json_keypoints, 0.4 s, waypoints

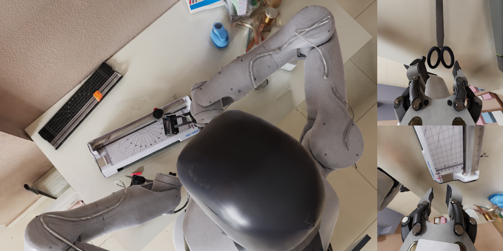R 291 -114 117, 4 6 -100, 86 -51 1, 31. L 195 103 48, 6 -5 -100, 56 -82 8, 59. Camera 138 69 1282, 14 -12 -98, -67 -74 0
{"right": {"points": [285.6, -121.2, 236.7, 268.8, -101.4, 116.8, 312.3, -127.4, 117.1]}, "left": {"points": [187.5, 109.1, 167.6, 217.3, 70.6, 51.0, 172.7, 135.9, 45.0]}}

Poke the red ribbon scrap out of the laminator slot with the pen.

{"right": {"points": [256.3, -42.4, 229.7, 238.7, -22.3, 110.0, 283.2, -48.0, 110.1]}, "left": {"points": [175.5, 195.1, 163.2, 190.0, 177.7, 43.7, 178.7, 215.3, 43.3]}}
